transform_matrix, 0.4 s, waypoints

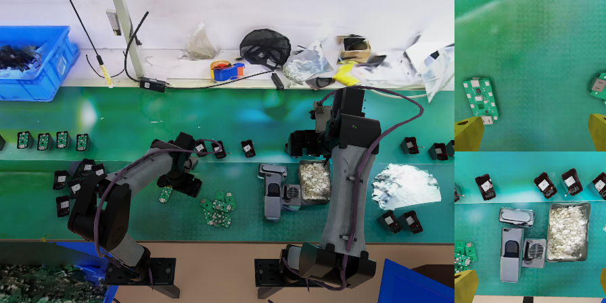R 270 -269 312, 46 2 -89, 2 -100 -2, 94. L 256 121 69, 5 -2 -100, -33 -94 0, 82. Camera -139 -31 918, 54 0 -84, 1 -100 1
right matrix: 0.886 0.020 0.463 0.270 0.011 -1.000 0.024 -0.269 0.463 -0.016 -0.886 0.312; gripper: 0.094
left matrix: 0.941 -0.335 0.053 0.256 -0.334 -0.942 -0.015 0.121 0.055 -0.004 -0.998 0.069; gripper: 0.082

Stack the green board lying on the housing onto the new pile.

right matrix: 0.886 0.021 0.463 0.270 0.011 -1.000 0.024 -0.269 0.463 -0.016 -0.886 0.312
left matrix: 0.951 -0.303 -0.064 0.224 -0.299 -0.952 0.059 -0.032 -0.079 -0.037 -0.996 0.067
